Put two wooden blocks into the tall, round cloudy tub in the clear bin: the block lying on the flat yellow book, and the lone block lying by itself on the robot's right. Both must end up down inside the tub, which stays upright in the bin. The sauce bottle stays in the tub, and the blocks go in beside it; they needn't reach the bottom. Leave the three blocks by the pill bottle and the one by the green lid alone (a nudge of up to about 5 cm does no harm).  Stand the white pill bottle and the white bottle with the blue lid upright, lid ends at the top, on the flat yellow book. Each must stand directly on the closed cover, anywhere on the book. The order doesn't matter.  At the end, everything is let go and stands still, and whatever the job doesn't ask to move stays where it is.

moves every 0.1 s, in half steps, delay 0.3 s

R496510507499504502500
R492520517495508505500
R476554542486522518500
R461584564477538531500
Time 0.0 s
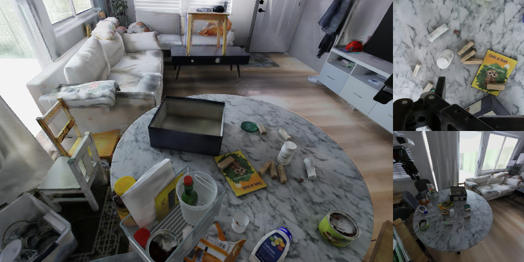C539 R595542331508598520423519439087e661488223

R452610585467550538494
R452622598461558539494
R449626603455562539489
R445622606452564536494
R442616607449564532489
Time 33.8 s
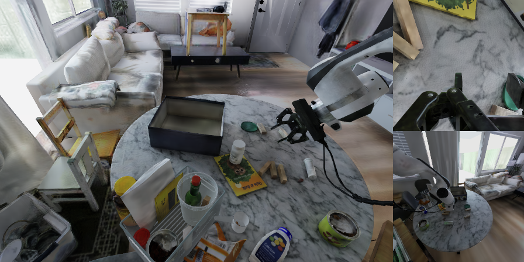C539 R588622394450581530475453584050e625493291

R570504506480598541500
R570506508482596542500
R571510510486594541500
R570514512491592542500
R572520514494592541500
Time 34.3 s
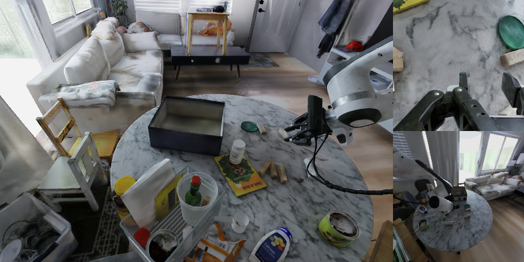C539 R600623397455574550539467586045e627493291

R571526518500588539500
R573530524504584538500
R561532527509572535500
R551534528513564532500
R537532523513546524500
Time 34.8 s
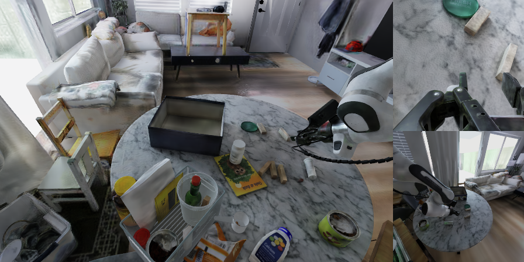C539 R613626400471566569586487549045e626494293

R521530517510532516500
R503520510507520511500
R496514507504512507500
R498506507503508505500
R508500508503508503500
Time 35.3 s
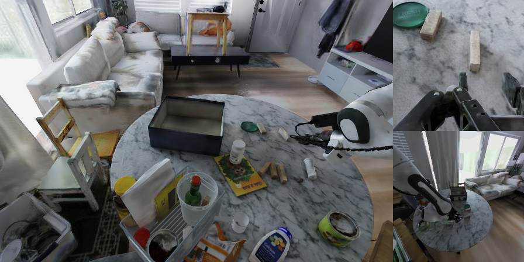C539 R620631404482559579597498523045e618499296

R515492510505508503500
R513490511505508503500
R508490508505506503500
R506492507505506503500
R503494505502506501500
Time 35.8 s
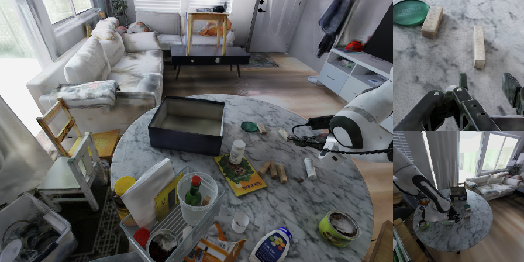C539 R619633404483559579598499522045e610502295

hold
hold
hold
hold
hold
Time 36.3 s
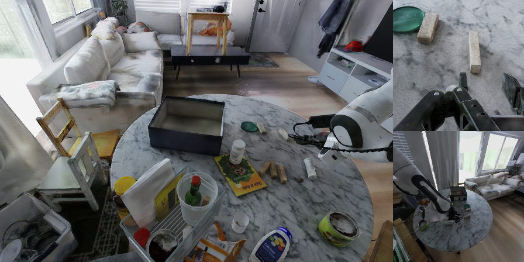C539 R620632405484557580598500519045e610502295

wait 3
R499502504
R499508511
R496522530
R494538547
R491552560e445572544
R490566569498502501500e441586551
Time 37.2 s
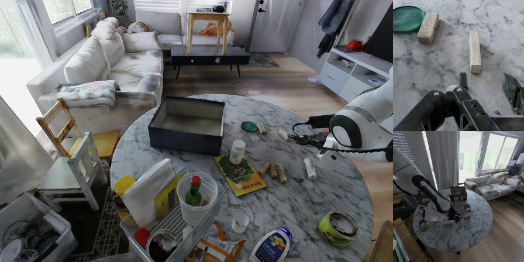C539 R620633406484557580598500519045e608504296

R490568563
R489564553
R491548536
R492534523e469546515
R493520514e479528506
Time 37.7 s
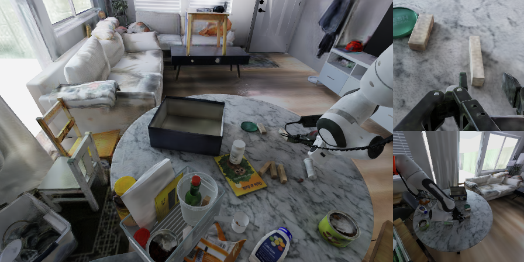C539 R618640416486557581598500518045e602512302

R496510507
R495504503
hold
hold
hold
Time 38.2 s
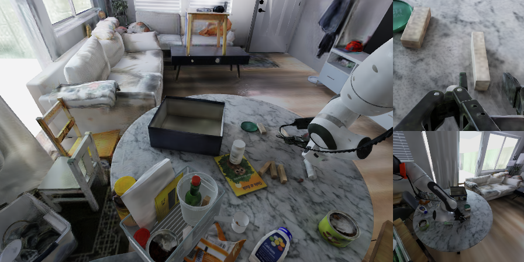C539 R618644418486558580598499518045e598519304

hold
hold
hold
hold
hold
hold
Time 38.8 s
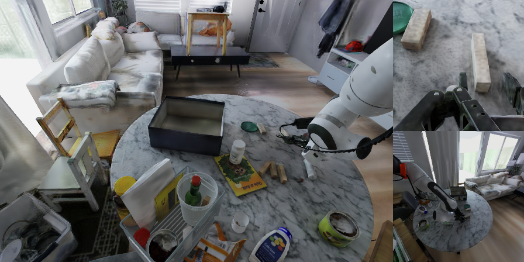C539 R617644419486557581598500518045e597519304

hold
R499500498500500500460
R499500498500500500460
R500500500500500500460
R500500500500500500468
R500500500500500500478
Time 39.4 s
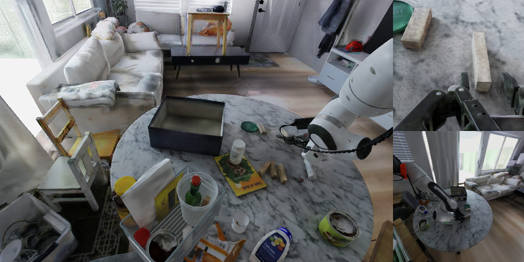C539 R617645419485558580598500518032e597519304

R500500500500500500485
R500500500500500500485
R500500500500500500485
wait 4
R497488495499498498490
R492474492499496496490
R469450471495480483490
R448428452492464469490
R430412432490446455490e505416418
